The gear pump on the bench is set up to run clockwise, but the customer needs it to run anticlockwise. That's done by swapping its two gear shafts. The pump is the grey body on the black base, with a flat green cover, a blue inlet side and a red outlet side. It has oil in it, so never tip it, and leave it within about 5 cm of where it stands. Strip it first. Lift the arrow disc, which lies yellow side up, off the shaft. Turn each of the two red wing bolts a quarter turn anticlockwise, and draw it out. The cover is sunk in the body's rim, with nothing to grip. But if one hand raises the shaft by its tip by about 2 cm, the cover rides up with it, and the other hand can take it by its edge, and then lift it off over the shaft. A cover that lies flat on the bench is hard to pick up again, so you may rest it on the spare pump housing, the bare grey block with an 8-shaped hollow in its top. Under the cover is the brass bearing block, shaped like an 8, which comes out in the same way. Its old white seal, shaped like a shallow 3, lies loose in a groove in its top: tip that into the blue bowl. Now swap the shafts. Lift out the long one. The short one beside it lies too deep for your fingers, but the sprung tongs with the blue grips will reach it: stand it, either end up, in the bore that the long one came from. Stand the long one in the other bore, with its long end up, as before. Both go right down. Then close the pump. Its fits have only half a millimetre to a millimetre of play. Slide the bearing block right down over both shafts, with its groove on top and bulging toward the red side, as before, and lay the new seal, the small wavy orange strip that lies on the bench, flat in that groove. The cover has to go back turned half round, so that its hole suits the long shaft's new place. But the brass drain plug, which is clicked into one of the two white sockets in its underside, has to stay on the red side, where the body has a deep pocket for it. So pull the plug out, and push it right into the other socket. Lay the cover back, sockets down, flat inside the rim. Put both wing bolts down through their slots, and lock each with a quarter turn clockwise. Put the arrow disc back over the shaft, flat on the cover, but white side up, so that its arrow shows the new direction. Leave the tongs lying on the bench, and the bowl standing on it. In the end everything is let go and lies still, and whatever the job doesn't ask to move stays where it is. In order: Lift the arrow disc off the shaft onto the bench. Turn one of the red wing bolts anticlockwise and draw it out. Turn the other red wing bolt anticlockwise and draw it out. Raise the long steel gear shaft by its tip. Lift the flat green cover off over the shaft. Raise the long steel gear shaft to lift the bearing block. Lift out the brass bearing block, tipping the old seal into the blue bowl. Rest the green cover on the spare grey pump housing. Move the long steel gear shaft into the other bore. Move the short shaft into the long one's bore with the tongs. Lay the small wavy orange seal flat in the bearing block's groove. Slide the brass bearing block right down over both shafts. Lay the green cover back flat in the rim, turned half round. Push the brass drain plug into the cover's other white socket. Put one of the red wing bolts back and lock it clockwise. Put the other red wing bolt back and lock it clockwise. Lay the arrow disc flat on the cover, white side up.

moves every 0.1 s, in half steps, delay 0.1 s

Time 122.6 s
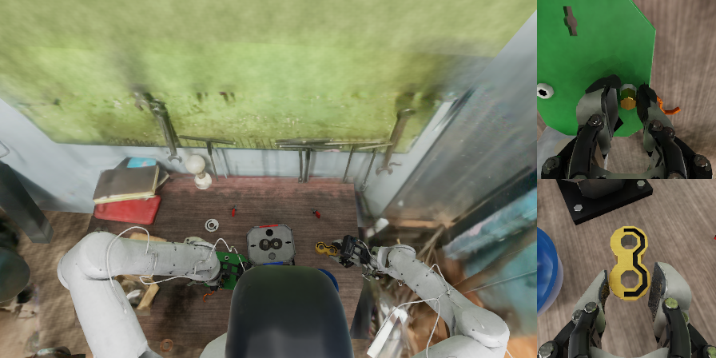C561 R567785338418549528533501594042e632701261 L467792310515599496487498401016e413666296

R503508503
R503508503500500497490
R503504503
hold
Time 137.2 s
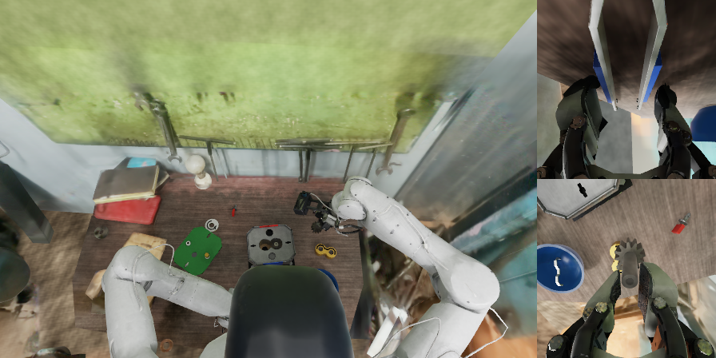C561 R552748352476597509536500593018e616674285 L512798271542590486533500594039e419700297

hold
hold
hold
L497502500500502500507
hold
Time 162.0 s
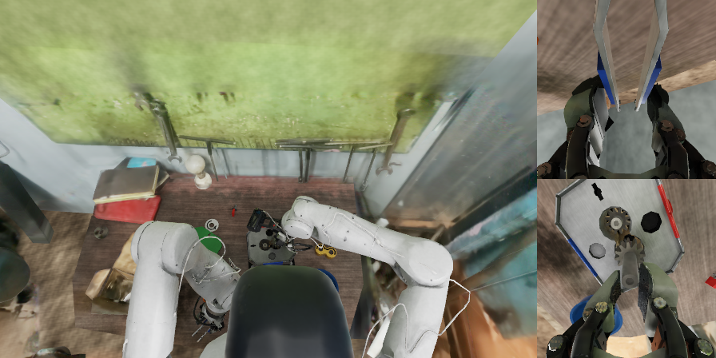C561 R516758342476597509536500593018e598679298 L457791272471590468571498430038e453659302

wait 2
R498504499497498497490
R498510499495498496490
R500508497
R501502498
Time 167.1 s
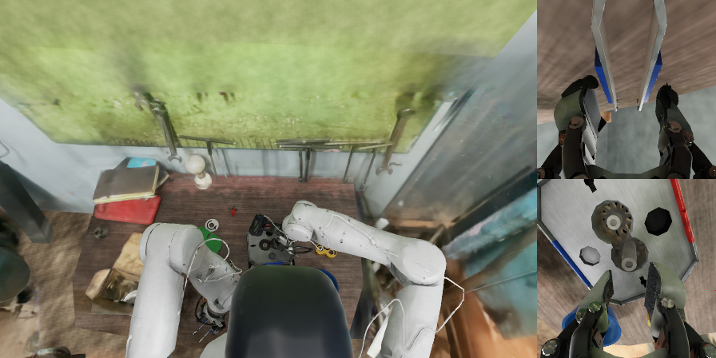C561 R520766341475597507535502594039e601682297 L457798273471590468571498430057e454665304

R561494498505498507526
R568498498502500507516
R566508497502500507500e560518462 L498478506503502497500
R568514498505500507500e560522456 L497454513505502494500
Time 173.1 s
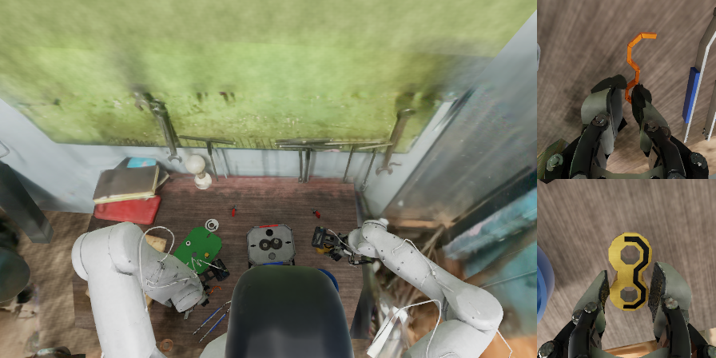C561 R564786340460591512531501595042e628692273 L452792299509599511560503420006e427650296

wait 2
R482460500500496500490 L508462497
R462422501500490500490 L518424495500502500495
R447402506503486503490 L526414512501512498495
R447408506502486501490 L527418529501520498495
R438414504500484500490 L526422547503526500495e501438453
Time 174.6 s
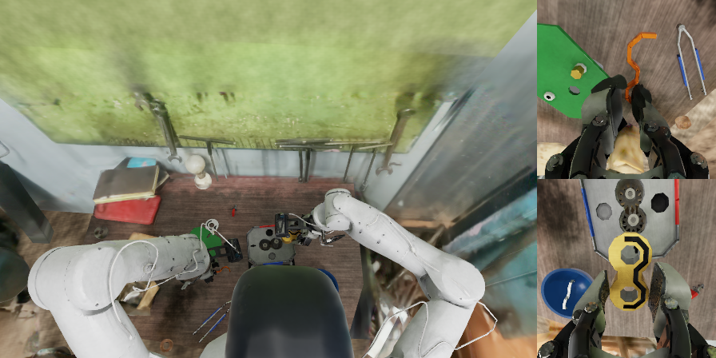C561 R526751341457590498499502600042e612683290 L462761312512599508532504405006e429628280

R441510501500486500490
R455522500500488500490
R465532501500490500490
R469532499498492499490e473528516
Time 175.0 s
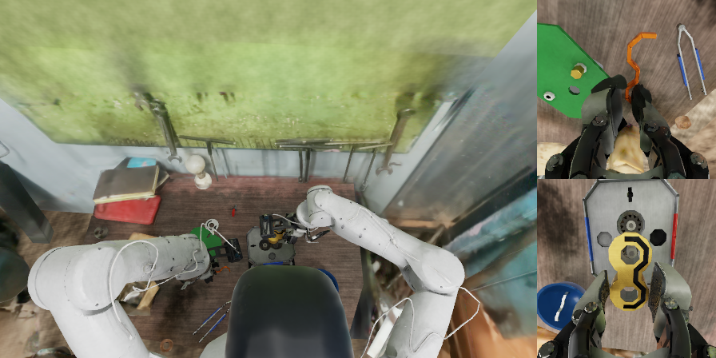C561 R516754341457590495490501600042e604685295 L462761312512599508532504405006e429628280

R476528497
R477522499500496500490
R483518498
R486512498499496502490
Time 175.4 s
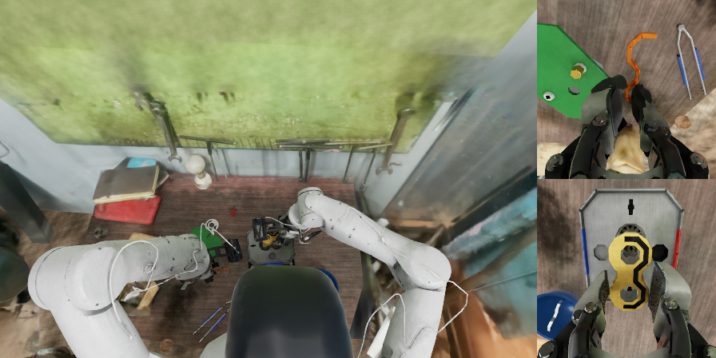C561 R512758341458591493487501599042e600688297 L462761312512599508532504405006e429628280

R493512499
R497514500
R498512499
R497514497
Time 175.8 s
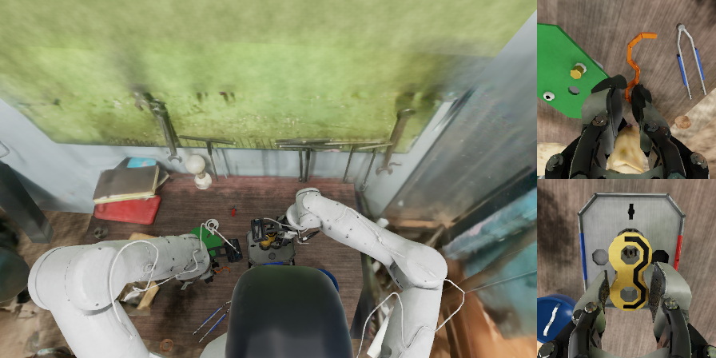C561 R511760341458590493486502599042e599690297 L462761312512599508532504405006e429628280

R498516499
R498514499
R498508499
R498506499
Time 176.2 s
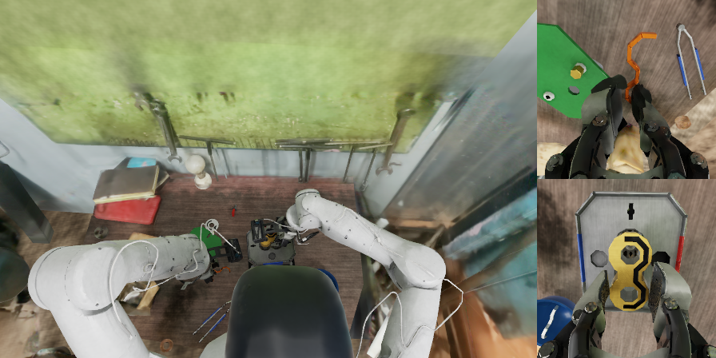C561 R511762341457590493486502599042e599690298 L462761312512599508532504405006e429628280

R500506497
R500504497
R500504497
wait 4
R499506502
R499510502501500498490
R500508500
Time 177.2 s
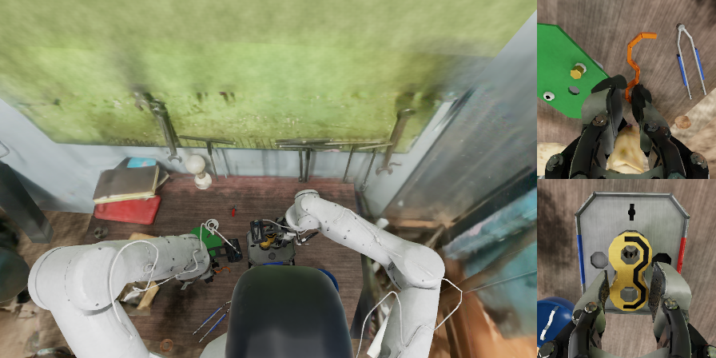C561 R511763341458591493486501599042e599691298 L462761312512599508532504405006e429628280

hold
R500502500
R500504500
R500504503
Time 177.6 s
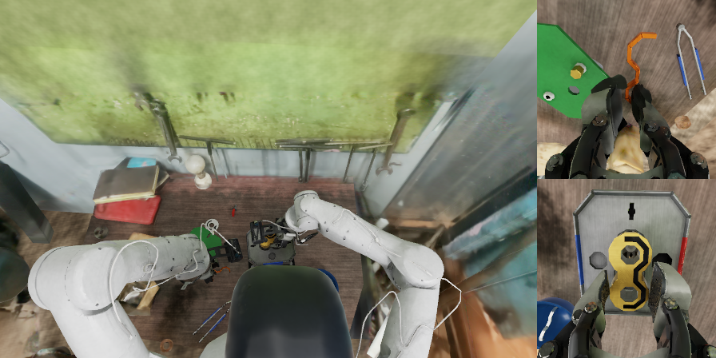C561 R511764341458591493486501599042e598691298 L462761312512599508532504405006e429628280

R500504503
R500504500
R498504499
R501504498
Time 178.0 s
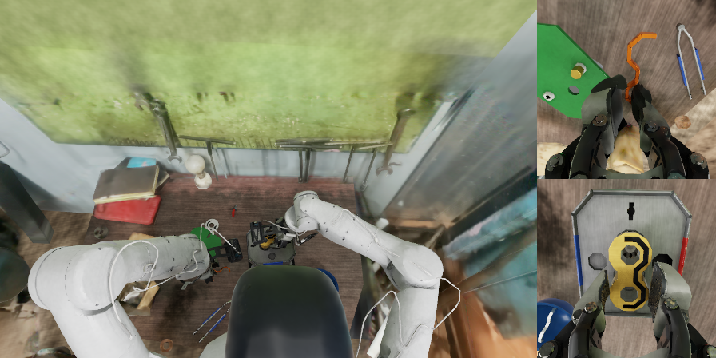C561 R510765341458591493486501599042e598692298 L462761312512599508532504405006e429628280

R503504500
R503506500
R502506501
R502510501
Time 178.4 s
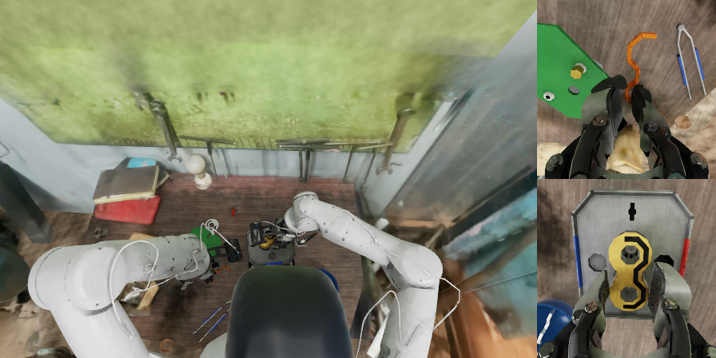C561 R510765340458591493486501599042e598692298 L462761312512599508532504405006e429628280

R503514503
R502516501
R502516501
R500516500
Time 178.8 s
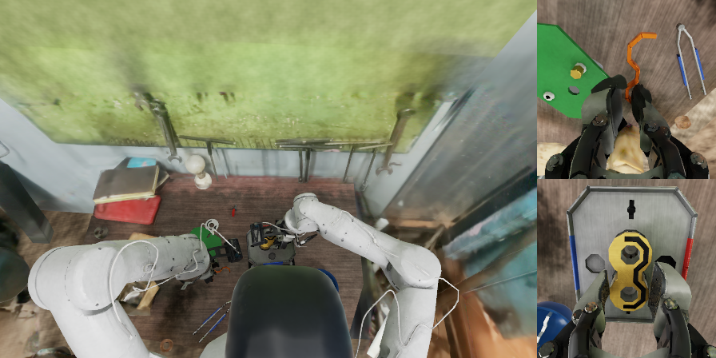C561 R511768341458591493486501599042e598693298 L462761312512599508532504405006e429628280

R500516500
R502512501
R502508504e495494503
R500508503e495492503
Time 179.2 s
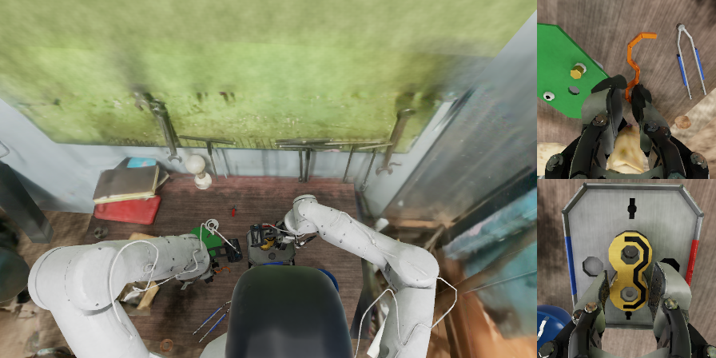C561 R510771341458590493486501599042e597694298 L462761312512599508532504405006e429628280

R500506500
R501506498
R503506500
R502508501
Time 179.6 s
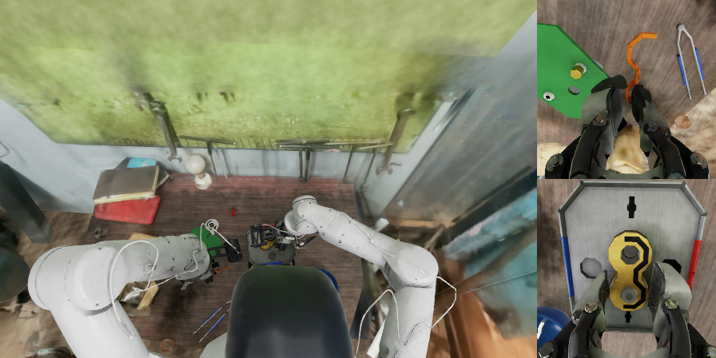C561 R511772341458591493486501599042e597694298 L462761312512599508532504405006e429628280

R500508503
R500510500
R500510500
R500506500
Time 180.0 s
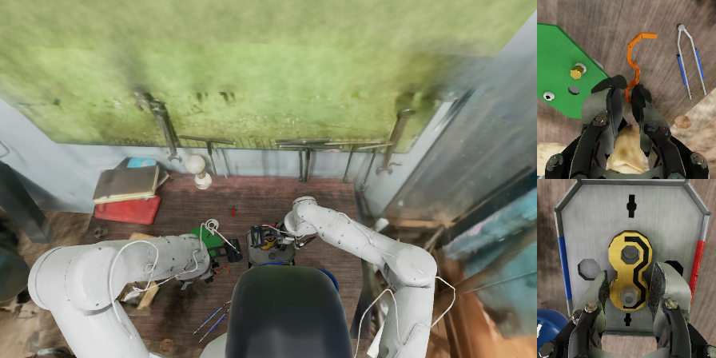C561 R511774341458591493486501599042e597695298 L462761312512599508532504405006e429628280

hold
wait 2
R500500500500500500514
R500500500500500500513
R500500500500500500511
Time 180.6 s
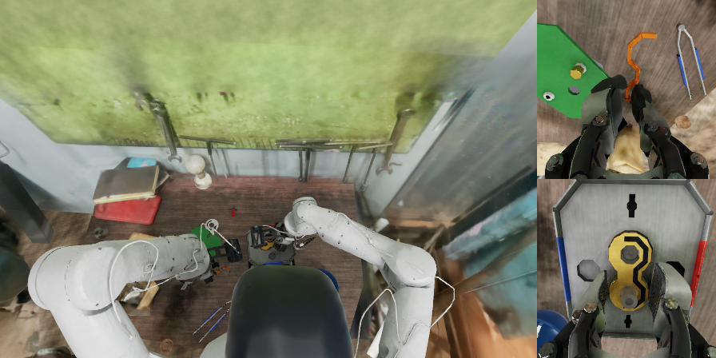C561 R511774341458591493486501599052e597695298 L462761312512599508532504405006e429628280

hold
hold
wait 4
R500472497504500501500
R498442493507500504500
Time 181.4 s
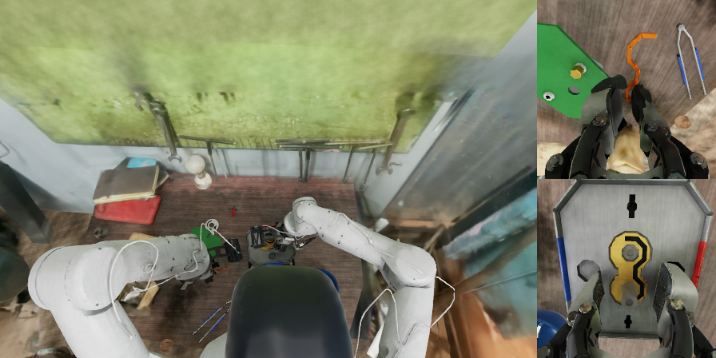C561 R511773340458591494486501599054e598694298 L462761312512599508532504405006e429628280

R497440495507498504500
R495458485517496507500
R493472472528494511500
R490478460531492514464
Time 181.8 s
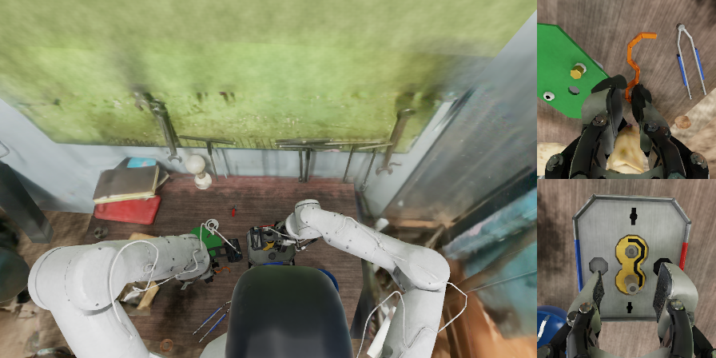C561 R509763338454589505484486598054e604692294 L462761312512599508532504405006e429628280

R486484456532490515464
R487492454529490515477
R490498454528492514495
R491502455529492512500
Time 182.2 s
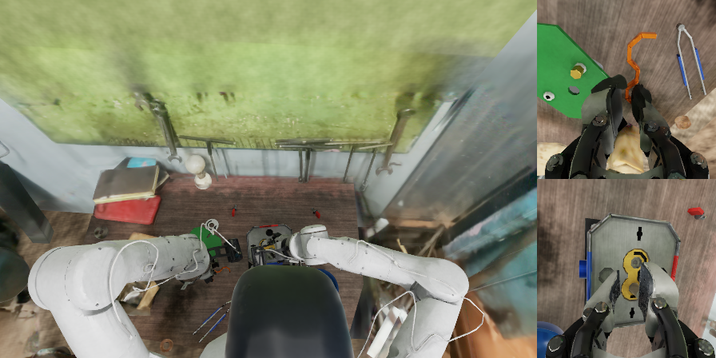C561 R506760330443578525481458589019e614695287 L462761312512599508532504405006e430628281

R488504453529492515500e533534462
R490506457525492514500e528534466 L525502517500502500495
R493508459520494510500 L549504535500506500495
R494508468519496509500 L558504540500508500495
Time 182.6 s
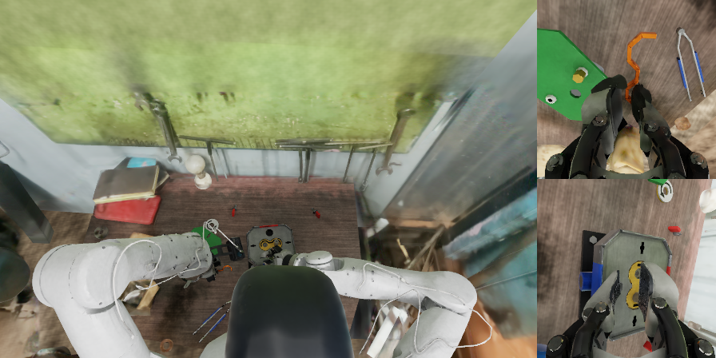C561 R504760323436568536482441579019e619700281 L466761316512599508531504405006e432630283

R495510466519494509500 L558504540500506500495
R495510466519494509500 L561504543500508500495
R495510466516494509500 L558504540500508500495e522528530
R494510468516494509500 L558506540500506500495e520530528
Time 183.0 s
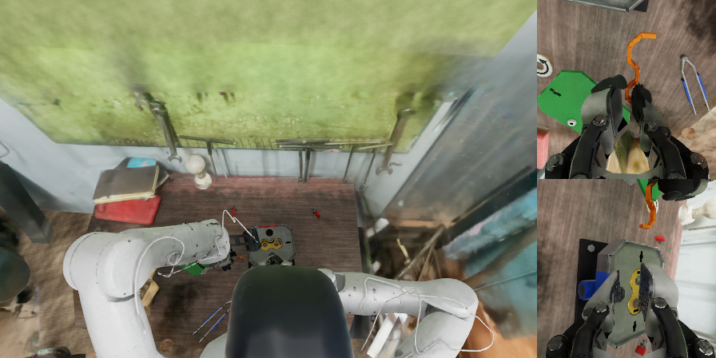C561 R502761318429557542483428568019e621703278 L477762324512599507526504403006e439634288

R495512472519496509500 L562506541500506497495
R494514471517496507500 L559504542501508498495
R495518466517496507500 L558504540500506500495
R493520465520494510500 L561506540500506500495
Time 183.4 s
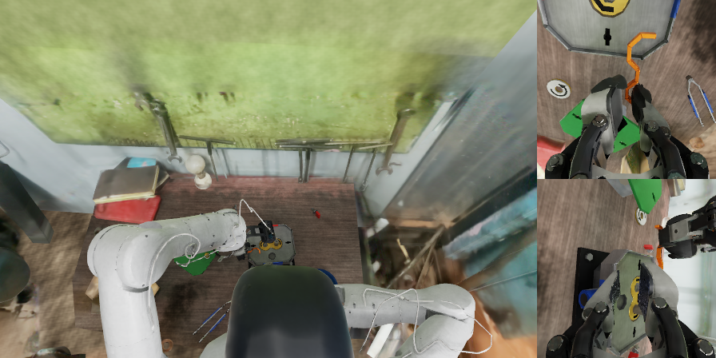C561 R500762313425544549487417555019e622707275 L489763332512599506522503402006e445639293

R493524465519494509500 L558506540501508498495
R495528469517496507500 L558504540500508500495e526538522
R492528469519494509500 L558504540e526542522
R495528472517496507500e492534485 L558504537501504498495
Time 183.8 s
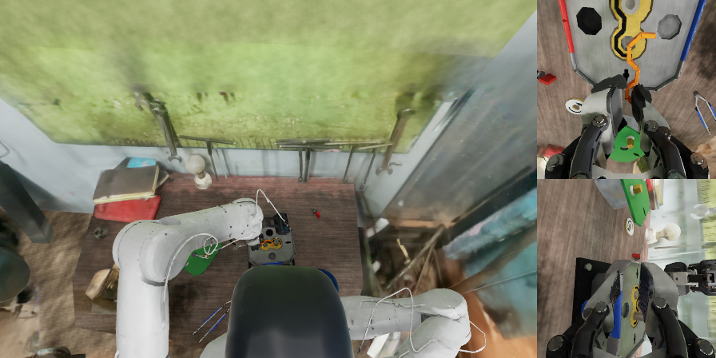C561 R499765307420530551492409540019e621712273 L500764340512599506517504402006e452645297

R499522480510498504500e495524488 L536504523
R499512492 L513516509
L503530500
L500524500
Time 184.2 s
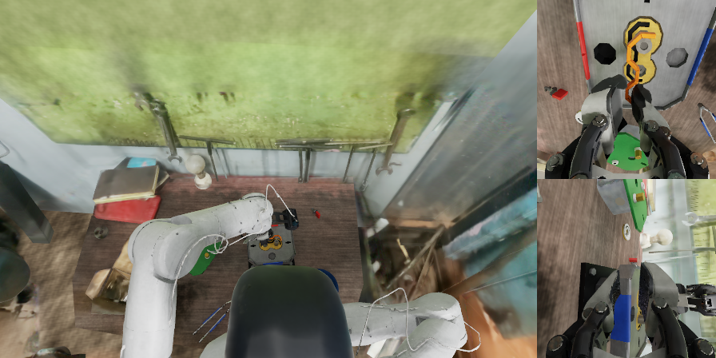C561 R498768305419526552493407536019e620716272 L505767343513599506515504401006e455651299

L499518502
L500520503
L499516502
L499514502
